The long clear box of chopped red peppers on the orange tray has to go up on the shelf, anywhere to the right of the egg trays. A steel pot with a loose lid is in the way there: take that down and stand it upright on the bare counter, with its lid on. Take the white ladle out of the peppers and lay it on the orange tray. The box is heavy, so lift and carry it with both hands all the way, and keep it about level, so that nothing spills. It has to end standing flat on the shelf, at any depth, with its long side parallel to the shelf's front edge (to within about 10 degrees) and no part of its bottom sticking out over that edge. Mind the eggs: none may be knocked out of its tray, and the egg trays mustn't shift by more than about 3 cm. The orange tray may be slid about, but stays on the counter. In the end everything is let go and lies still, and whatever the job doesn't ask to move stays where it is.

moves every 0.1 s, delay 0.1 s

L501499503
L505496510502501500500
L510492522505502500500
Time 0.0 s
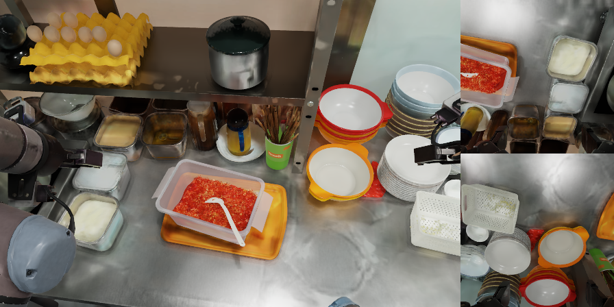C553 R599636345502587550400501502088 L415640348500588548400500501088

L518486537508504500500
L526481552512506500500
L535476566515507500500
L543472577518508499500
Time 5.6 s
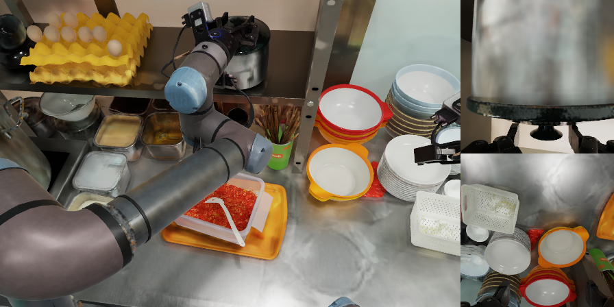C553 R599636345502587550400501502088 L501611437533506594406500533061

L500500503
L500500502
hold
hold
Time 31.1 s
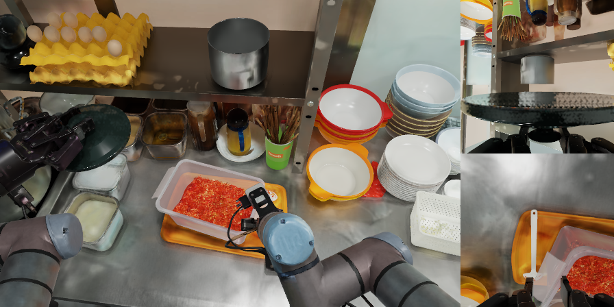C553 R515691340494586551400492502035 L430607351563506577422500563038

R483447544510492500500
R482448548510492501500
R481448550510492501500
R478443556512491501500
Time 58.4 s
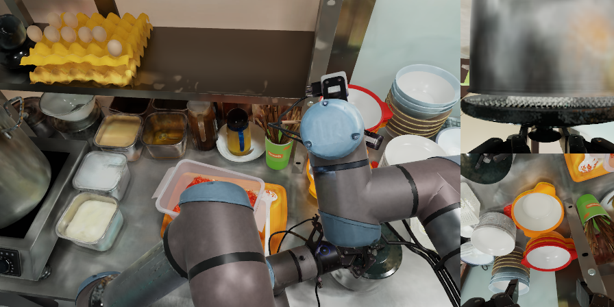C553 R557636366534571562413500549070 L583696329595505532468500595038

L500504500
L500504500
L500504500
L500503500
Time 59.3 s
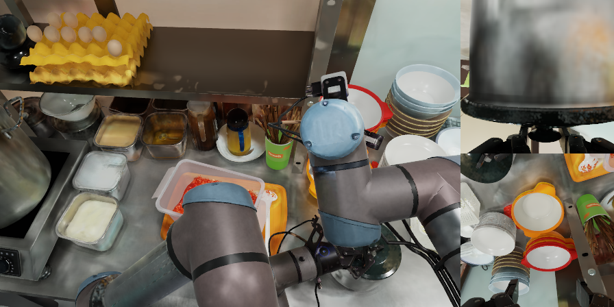C553 R557636366534571562413500549070 L583697329595505532468500595038

L500500500500500500532
L500500500500500500532
L500500500500500500532
L494486498500500501525
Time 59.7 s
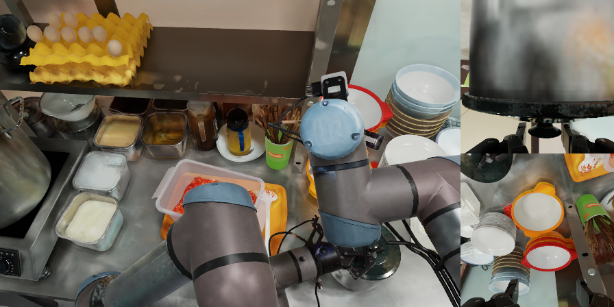C553 R557636366534571562413500549070 L583697329595505532468500595053

L488471496500499501509
L474457493498494503500
L462448491496490505500
L450448489494484508500
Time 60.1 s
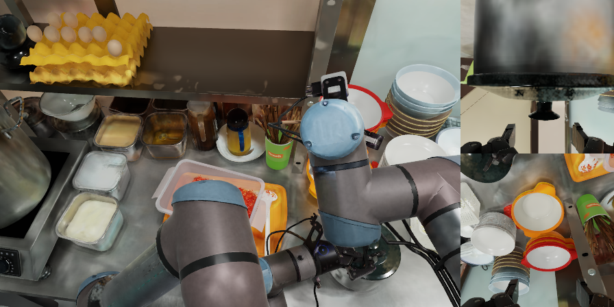C553 R557636366534571562413500549070 L581692329594506534466500594070

L442450488493480510500
L437453488492477512500
L434456488492475513500
L433457488492475513500
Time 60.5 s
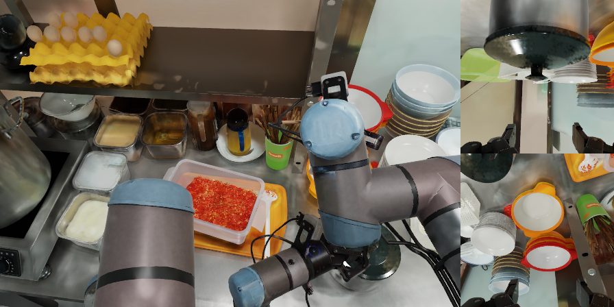C553 R557636366534571562413500549070 L569680326587516547452502588070

L432458488492474513500
L438462489493477512500
L444466490494479510500
L459476494496485507500
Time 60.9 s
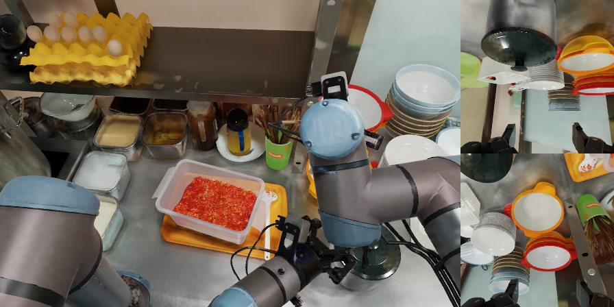C553 R557636366534571562413500549070 L552669323571530563433501574070

L473484496498491505500
L484491498499495503500
L492496499
L496498500
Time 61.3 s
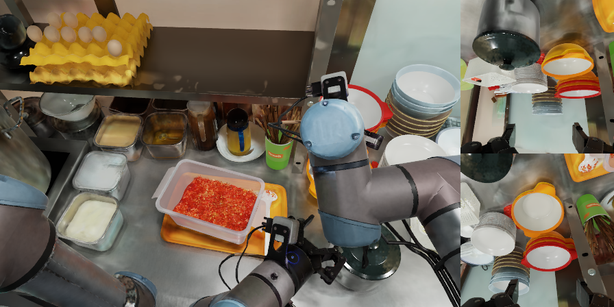C553 R557636366534571562413500549070 L546665322565534568428500569070

L498499500
hold
hold
hold
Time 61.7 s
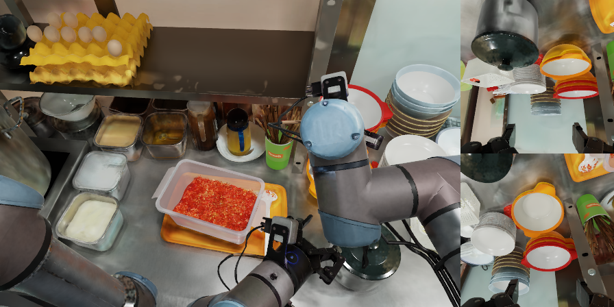C553 R557636366534571562413500549070 L545665322564535568427500569070

hold
L498501503
L493505511499499501500
L484510524499497502500
L473517540498495505500
L460525555497493507500
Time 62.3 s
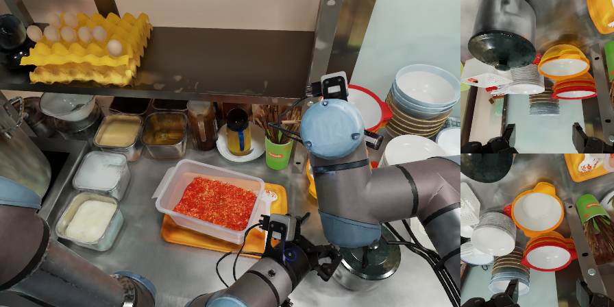C553 R557636366534571562413500549070 L544665325563535569427500568070

L447531567496491508500
L433536577494489509500
L419540582493488510500
L405543584492487510500
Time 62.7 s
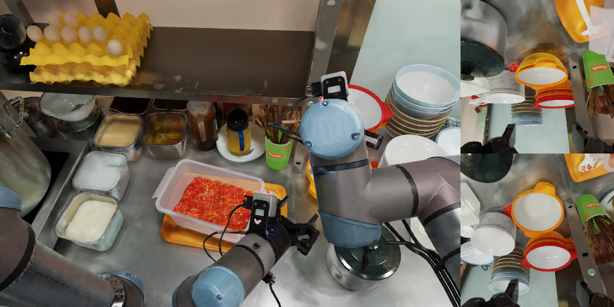C553 R557636366534571562413500549070 L533672340556541572422497562070

L423534564493490508500
L413535561492489507500
L404536557492489506500
L390538556491488505500
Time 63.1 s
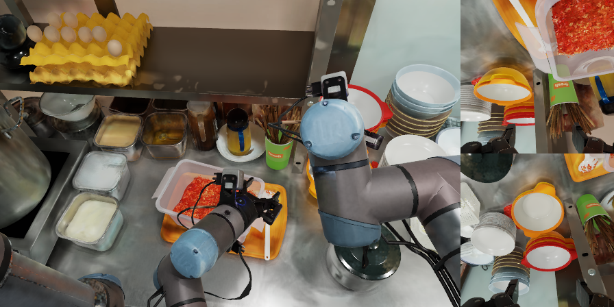C553 R557636366534571562413500549070 L513681359546549574417495555070

L410531543493490504500
L404531538492490503500
L399530531492490502500
L391531527491489501500
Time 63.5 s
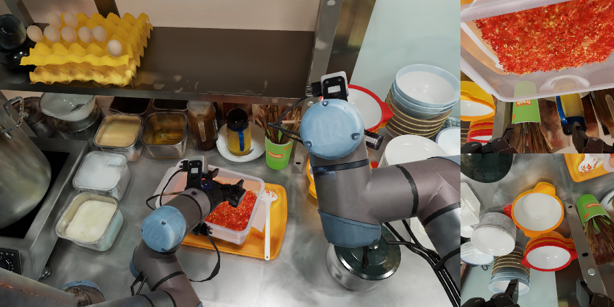C553 R557636366534571562413500549070 L487689372536556574412495546070

L387530521491489500500
L391528513492489500500
L400525507493490499500
L413521501494491499500
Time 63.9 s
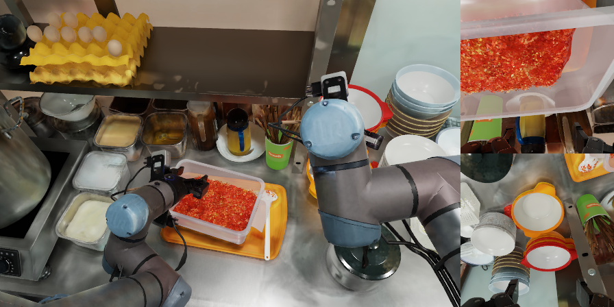C553 R557636366534571562413500549070 L464695378529561573408497539070

L430517498496493499500
L449512497497495499500
L467508497498497499500
L481505498
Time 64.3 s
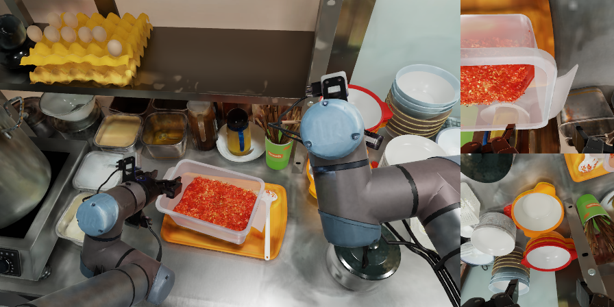C553 R557636366534571562413500549070 L446699379525564573406499533070

L490503499
L495502499
L498502499
L499502499
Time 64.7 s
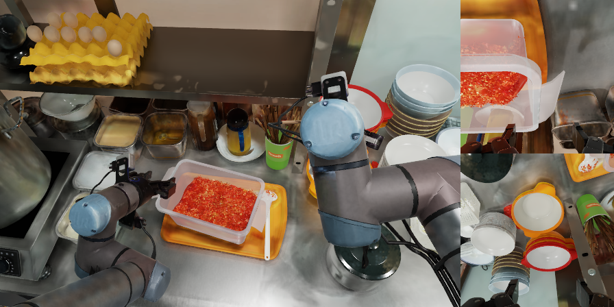C553 R557636366534571562413500549070 L442700378525564573405500532070

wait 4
R496505502
R485519506501498499500
R468541512501497499500
R449566514502495499500
R430591511502493498500
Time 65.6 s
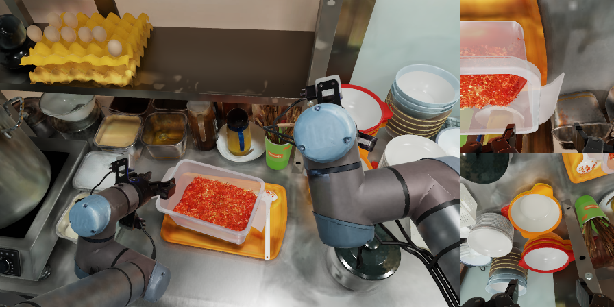C553 R554641367534571562412500548070 L442700378525564572405500532070

R416610501503492498500
R432590497502493498500
R429596484503492498500
R430599471504492498500
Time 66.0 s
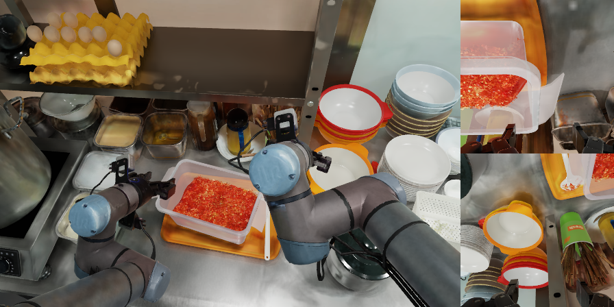C553 R537663370531569565410500543070 L442701378525564572405500532070

R431603459504491498500
R447581464504493499500
R455574459504493499500
R465562460503494499500
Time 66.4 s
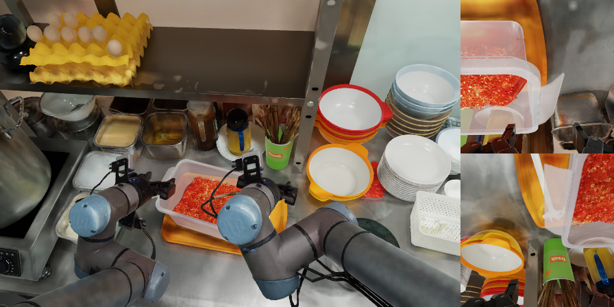C553 R521686363528566569407501537070 L442701378525564572405500532070

R473549465503495500500
R482534475502497500500
R490521484
R495511491
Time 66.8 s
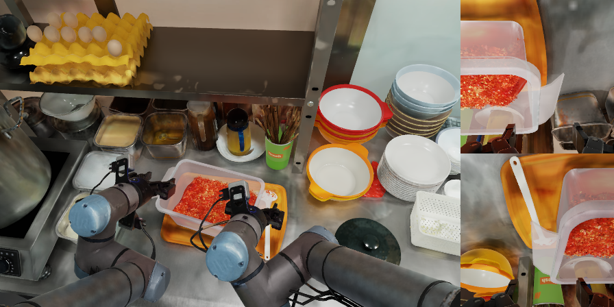C553 R513698355525565572405500533070 L442701378525564572405500532070

R498506496
R499503498
hold
hold
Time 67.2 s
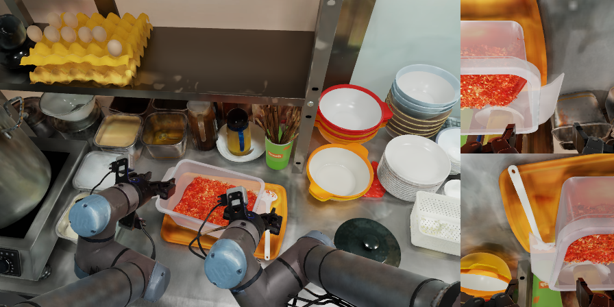C553 R512700354525564572405500532070 L442700378525564572405500532070

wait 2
R501504501 L500505502
R501508503 L501510504
R502512504 L501514505
R502514505 L501517506
R502514506 L501517506
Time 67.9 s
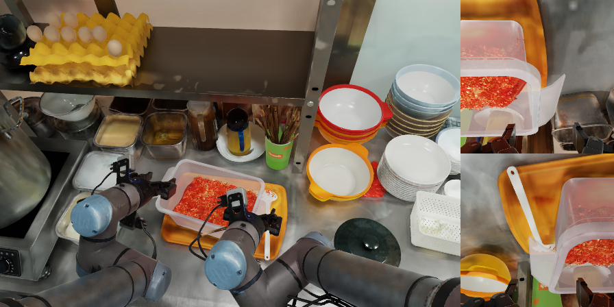C553 R512702354525564573405500532070 L443702379525564572405500532070

R502513506 L501517505
R502511505 L501515504
R502510505 L501514503
R502509504 L500513503
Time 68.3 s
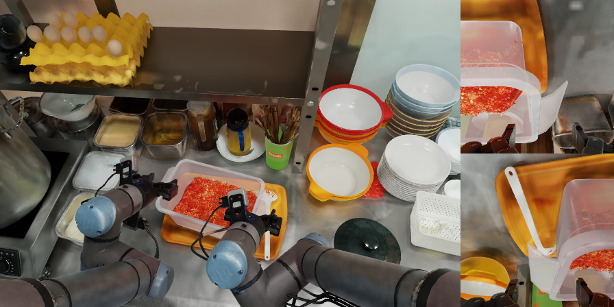C553 R513705355525564573405500532070 L443706381525564573405500532070

R502509504 L500512503
R502508504 L500511503
R501508504 L500510502
R501507503 L501509502
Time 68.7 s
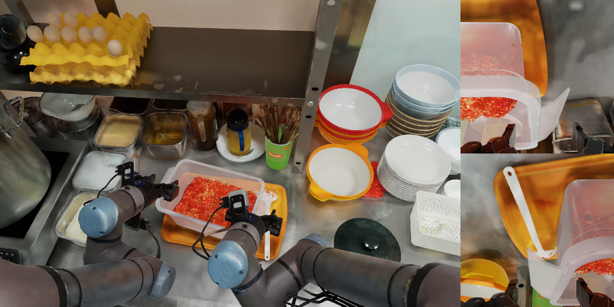C553 R513707356525564573405500532070 L443708381525564573405500532070

R501506503 L501508502
R501506503 L501507502
R501505502 L500507502
R501505502 L500506502
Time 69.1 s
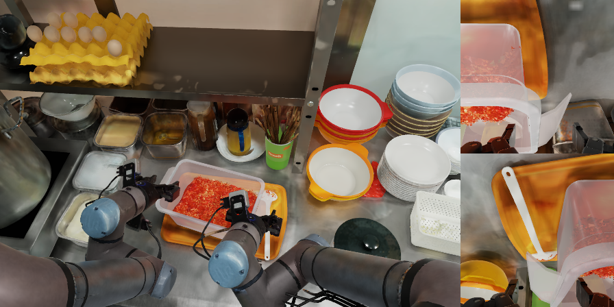C553 R513709357525564573405500532070 L443710382525564572405500532070

R501504502 L500506502
R501504502 L500505501
R501504502 L500505501
R501504502 L500505501
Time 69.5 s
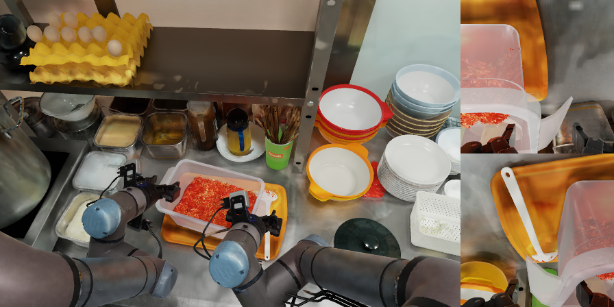C553 R513710357525564573405500532070 L443711382525564572405500532070

R501503502 L500505501
R501503502 L500505501
R501503502 L500505501
R501503502 L501505501
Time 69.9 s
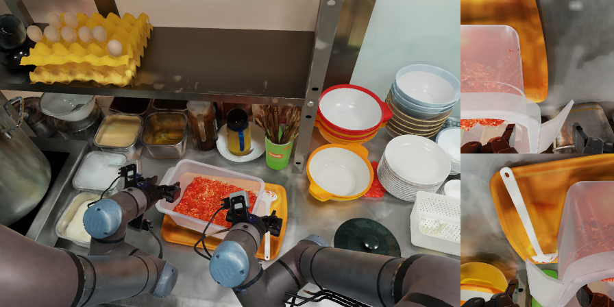C553 R514711357525564573405500532070 L443713382525564572405500532070

R501503502 L501505501
R501504502 L501505501
R501503502 L500504501
R501502502 L500503501
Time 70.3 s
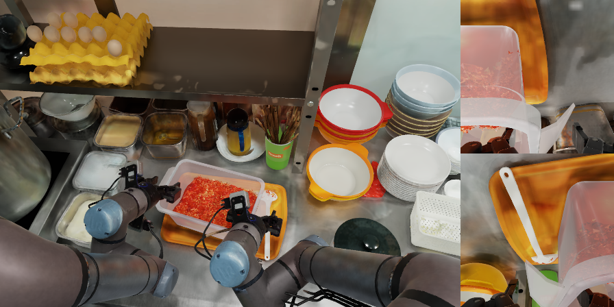C553 R514712358525564573405500532070 L443714383525564572405500532070

hold
hold
hold
hold
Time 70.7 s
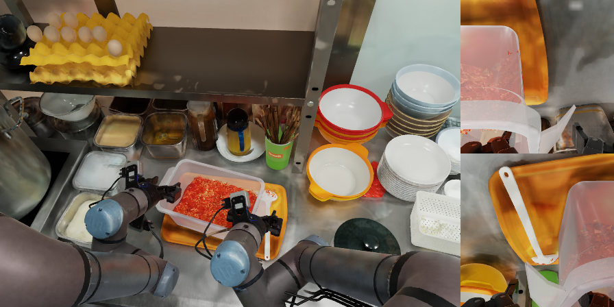C553 R514712358525564572405500532070 L443714383525564572405500532070

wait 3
R500500499500500500460 L500500500500500500460
R500500499500500500460 L500499500500500500460
R500500499500500500460 L500499500500500500460
hold
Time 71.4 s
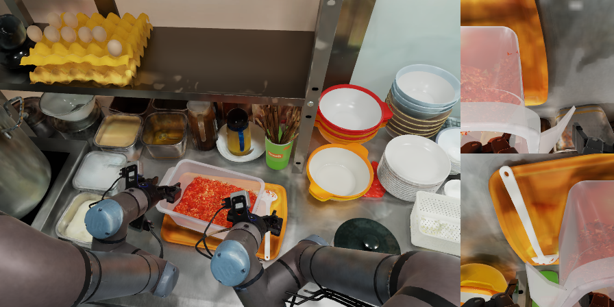C553 R514712358525564572405500532061 L443714383525564572405500532055

R500500499500500500460 L500500500500500500460
R500500500500500500460 L500499500500500500460
R500500499500500500460 L500499500500500500460
R500500499500500500460 L500499500500500500460
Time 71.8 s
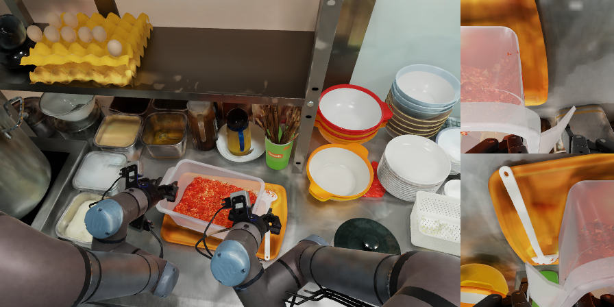C553 R514712358525564572405500532045 L443714383525564572405500532045

R500500500500500500460
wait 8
R500498500 L500498500
R500497500 L500497500
R500493500 L500493500
R500490500 L500490500
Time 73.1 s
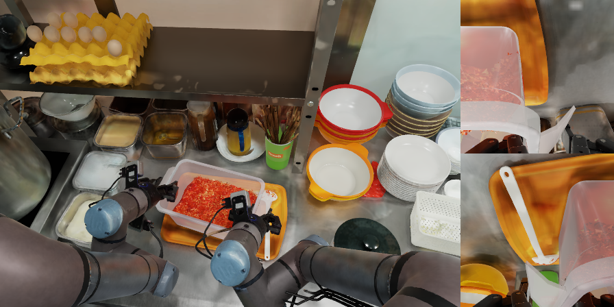C553 R514712358525565572405500532045 L444714383525565572405500533045

R499483501 L500484500
R500477501 L500479501
R500469503 L500471502
R500462505 L499465503
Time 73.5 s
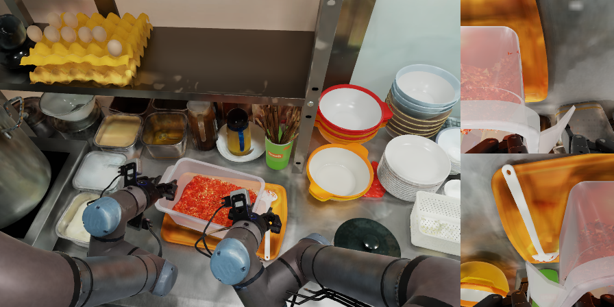C553 R514709358525565572405500532045 L443710383525565572405500533045

R499454510501498500490 L498456504501498500490
R499447514501497500490 L497450505501496500490
R499442521501495500490 L495444507500494500490
R499438526501493500490 L494441508500493500490
